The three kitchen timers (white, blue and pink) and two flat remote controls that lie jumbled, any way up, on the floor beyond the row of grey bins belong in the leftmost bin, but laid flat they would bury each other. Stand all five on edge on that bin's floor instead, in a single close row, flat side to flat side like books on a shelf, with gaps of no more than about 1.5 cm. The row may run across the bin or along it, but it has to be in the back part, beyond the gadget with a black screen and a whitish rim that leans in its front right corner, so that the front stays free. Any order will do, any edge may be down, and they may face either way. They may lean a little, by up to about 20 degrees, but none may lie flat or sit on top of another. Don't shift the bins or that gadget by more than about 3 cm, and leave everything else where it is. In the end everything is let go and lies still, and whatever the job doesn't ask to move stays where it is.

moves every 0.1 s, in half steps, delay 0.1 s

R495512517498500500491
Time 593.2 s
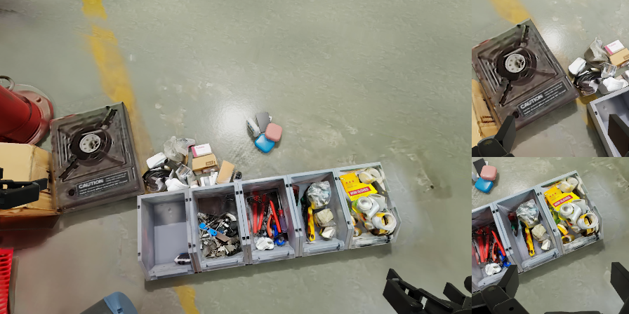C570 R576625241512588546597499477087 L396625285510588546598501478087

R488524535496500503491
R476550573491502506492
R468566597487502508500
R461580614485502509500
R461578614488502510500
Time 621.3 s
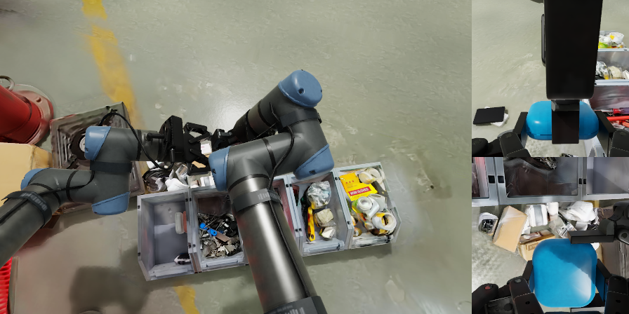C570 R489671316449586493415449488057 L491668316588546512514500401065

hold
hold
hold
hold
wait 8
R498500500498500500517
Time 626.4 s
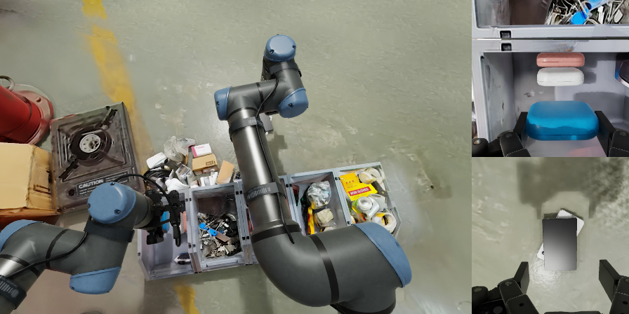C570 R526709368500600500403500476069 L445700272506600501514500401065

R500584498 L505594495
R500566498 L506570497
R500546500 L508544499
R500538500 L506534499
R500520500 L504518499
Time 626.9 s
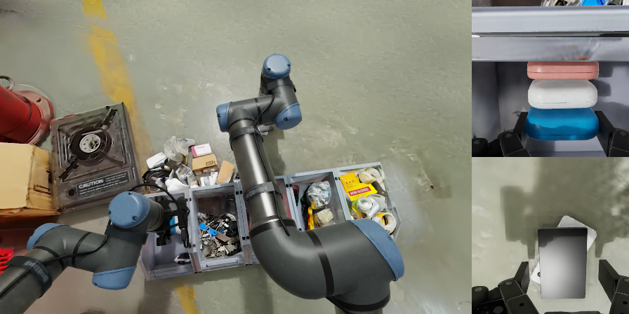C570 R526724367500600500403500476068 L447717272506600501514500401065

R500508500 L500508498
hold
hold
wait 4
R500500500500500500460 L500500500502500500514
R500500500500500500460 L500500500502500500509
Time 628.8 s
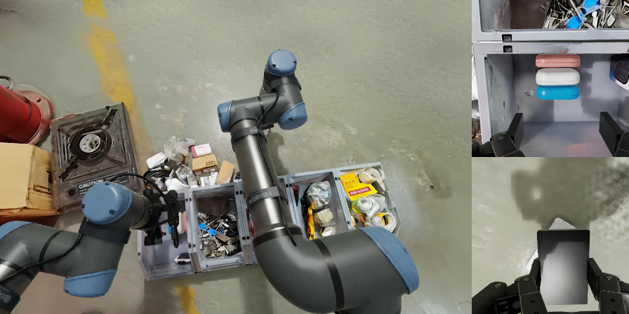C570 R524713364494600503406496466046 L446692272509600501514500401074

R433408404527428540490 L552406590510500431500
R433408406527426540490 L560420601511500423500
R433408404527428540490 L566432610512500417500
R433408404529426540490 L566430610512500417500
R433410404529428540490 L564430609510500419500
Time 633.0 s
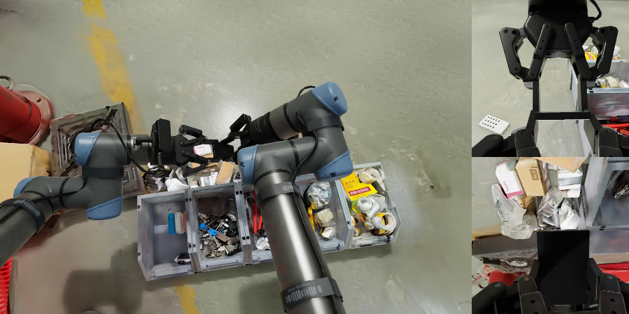C570 R490669315428568490514500401046 L488665314592538513514500401047

hold
hold
R500500500500500500517
R500498500500500500517
R502498500500500500517
R502498500500500500513
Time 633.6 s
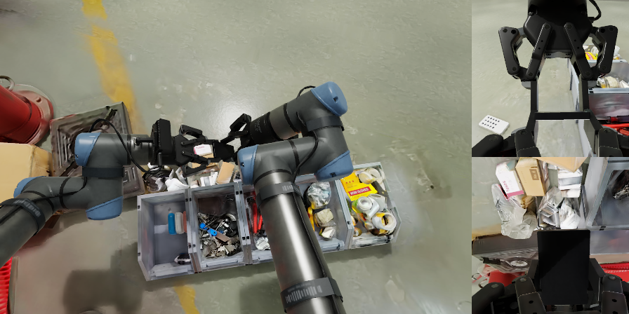C570 R490669315428568490514500401056 L488665314592538513514500401047

R519484503
R534470506
R563482534508484490500 L483502485497500509490
R577506558517466481500 L466504469497500517490
R579552584527448469500 L431506439496500537490
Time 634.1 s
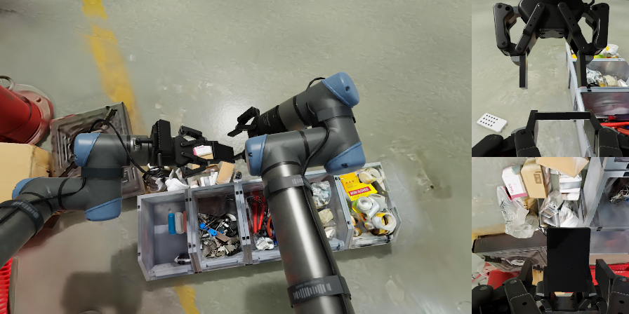C570 R497665319431571488520503402063 L486665312591540512514500401047

R571582591530440462500 L411510418494500550490
R564600601534434460500 L393510401494500558490
R562600601534434460500 L392512401492500558490
R562600601534434460500 L389512399492500560490
R562600599534436460500 L389510399492500560490
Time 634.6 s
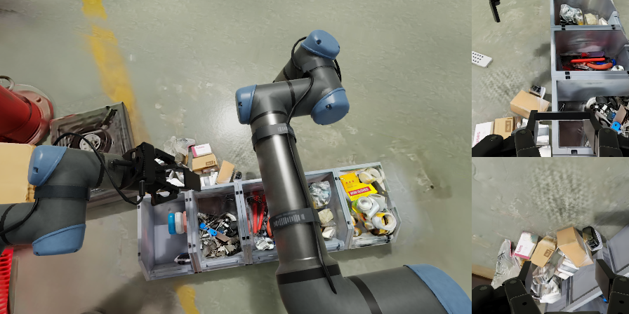C570 R513683341463591483566513426063 L465668292567574509514500401047

R562598599532436460500 L394518403494500558490
R560596599532436462500 L396526406493500556490
R546574577525450469500 L423562430493500542490
R534556555518464477500 L447588454495500527490
R517528526508484488500 L479592481498500511490
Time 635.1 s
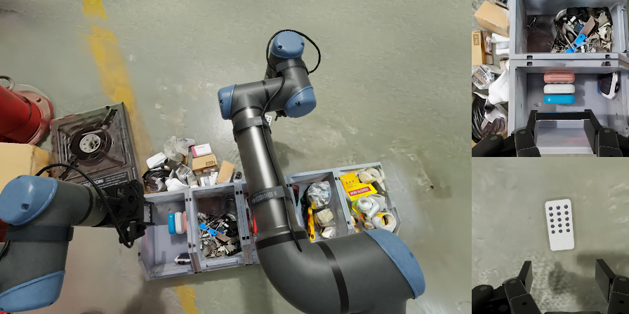C570 R526702362496600497594502467063 L443676272531595505514500401047

R508518509503492495500 L493572493
R502506498 L500538500
R502504498 L500516500
hold
hold
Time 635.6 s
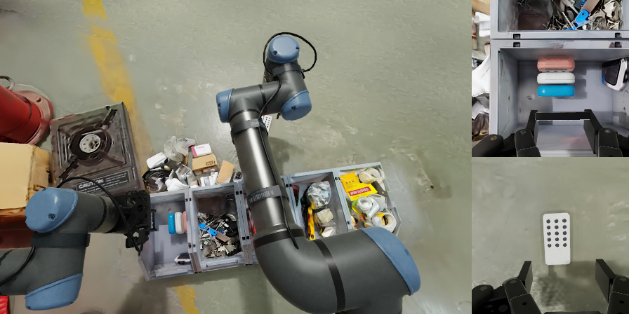C570 R527705364500600500596500472063 L441687270528596504514500401047

R500518502 L502524500
R501538504 L502548502
R499574506 L506584501500500498490
R497596507498498500500 L506600501501500496490
R499590504 L508592501
R498574500 L506568501
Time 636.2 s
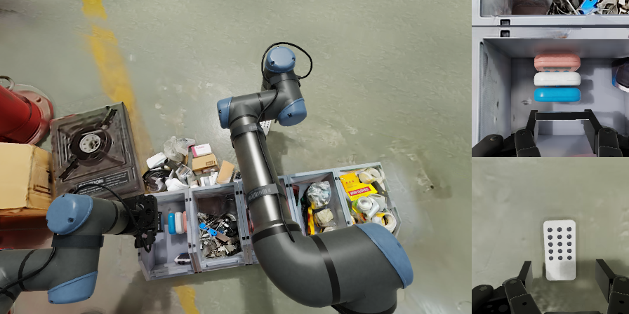C570 R527717366500600500596500472063 L442702271530595504514500401047

R502552498 L508544501
R502544498 L506534501
R502526498 L504516501
R502516498 L502506500
R502506498
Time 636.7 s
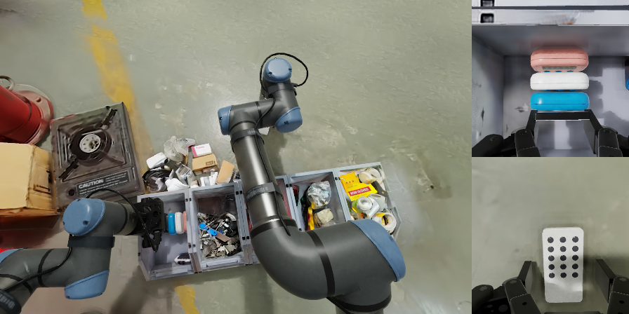C570 R527726366499600500596501473063 L443711271530595505514500401047

R502506498
R502506498
R502506498
R502506498
R500506498
R500504500
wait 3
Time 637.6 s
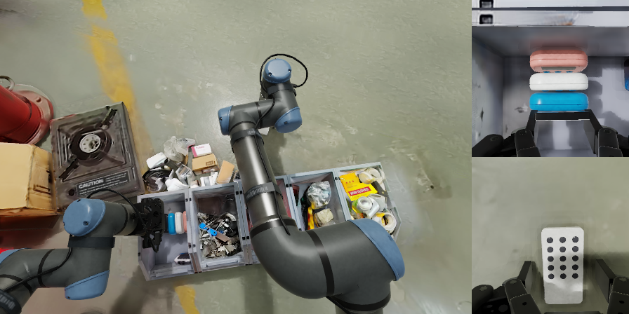C570 R527727366500600500596500473063 L444711271530595505514500401046

hold
R500500500500500500460 L500500500500500500521
R500500500500500500460 L498500500500500500521
R500500500500500500460 L498500500500500500521
R500500500500500500460 L498500500500500500516
R500500500500500500463 L494482499
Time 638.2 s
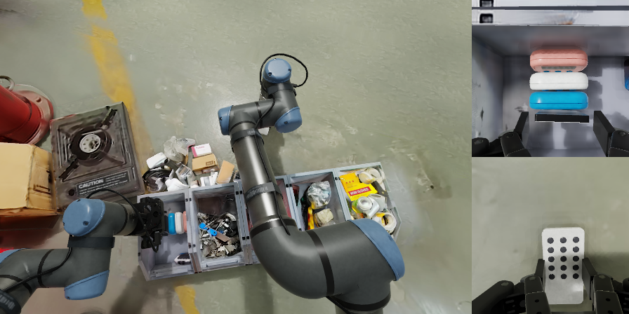C570 R527727366500600500596500473037 L443711271530595505514500401065

R500500500500500500463 L490464500
R500480500500500500463 L478424500
R500458500 L467398500
R491422485495508505490 L464370502501500496500
R481396475492516510490 L466364506501500494500
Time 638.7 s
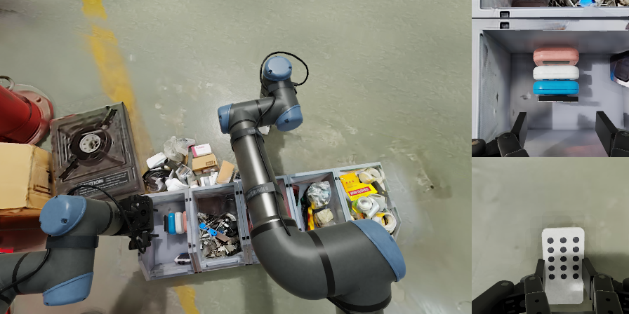C570 R527723365499600499596500472037 L439697270530595504514500401067

R458390444483536521490 L505378540504500475500
R444398424477550528490 L539396572507500458500
R433404406471558533490 L574424601509500444500
R435406406470558536490 L583438605508500442500
R433406406472558535490 L590448608508500440500
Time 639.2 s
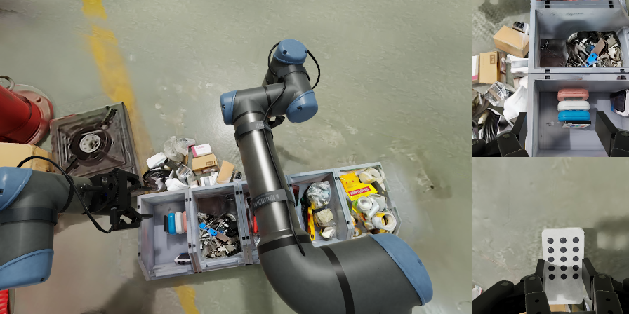C570 R515701350478596485581510442037 L445673283555583508514500401067

R433406406470560536490 L590446608510500439500
R433406406469560534490 L587448607510500439500
R435406406469560534490 L587448605510500441500
R436408410471558533490 L567460582506500454500
R436408412471556533490 L549470561504500467500
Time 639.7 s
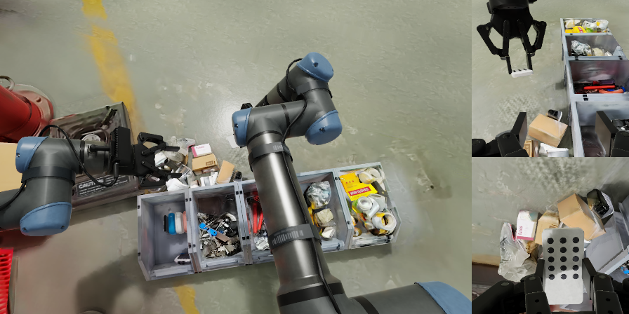C570 R499681328444581482541508409037 L465661307587547513514500401067

R450428432478544526490 L521486529501500484500
R463446450485532519490 L508494513501500494500
R482474477493516509490
R492486489497506505490
R500494498
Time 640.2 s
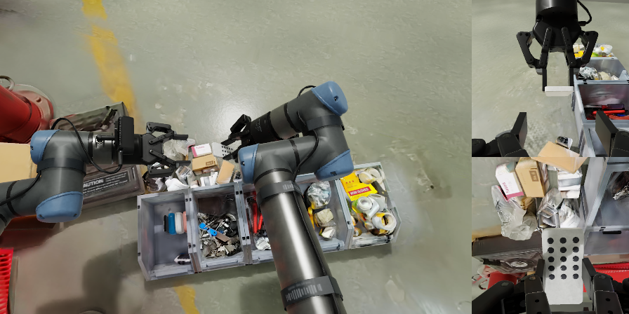C570 R490669316428568489514499401037 L470658312592538513514499401067

R500496498
hold
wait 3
L525508502
L549516502
L573528502
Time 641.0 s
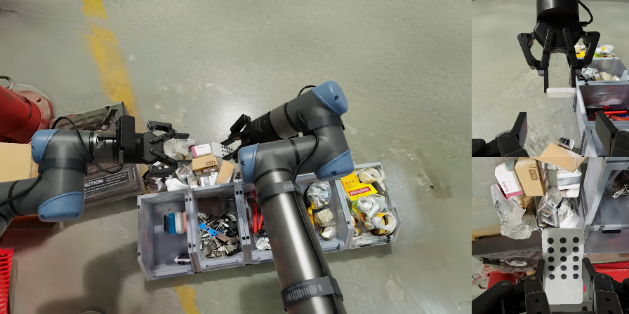C570 R490669315428568489514499401037 L472658313592538513514501401067

L576532503496500499500
L568532504
L554528505
L529514503
L513508502
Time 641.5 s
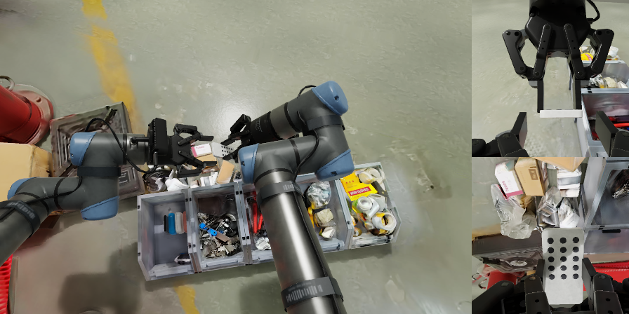C570 R490668315428568489514499401037 L487664314592538513514499401067

L500502500
hold
hold
L500502500500500500460
L500502500500500500460
L500502500500500500460
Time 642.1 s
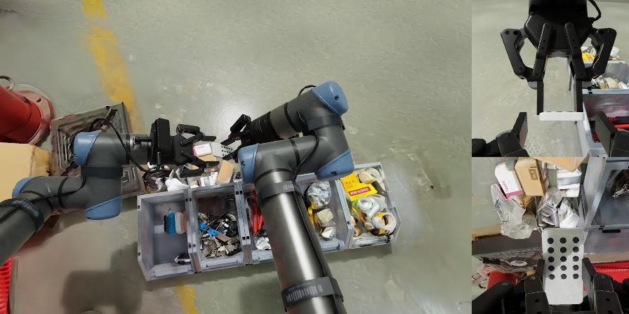C570 R490668315428568489514499401037 L487665314592538513514499401059

L502502500500500500460
L502502500500500500461
L502502500500500500461
L500502498500500500461
hold
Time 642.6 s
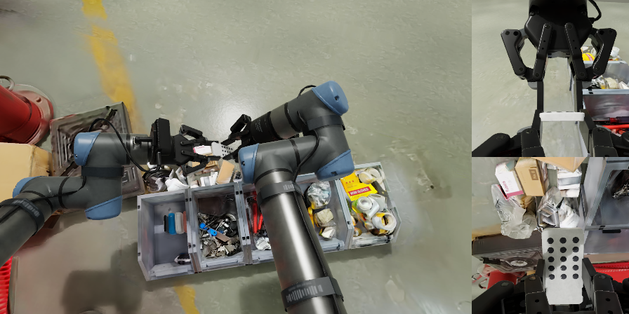C570 R490668315428568489514499401037 L488665314592537513514499401038

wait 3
R500500500502500500517
R500500502502500500517
R500498502500500500517
R500500500500500500512
R514490502
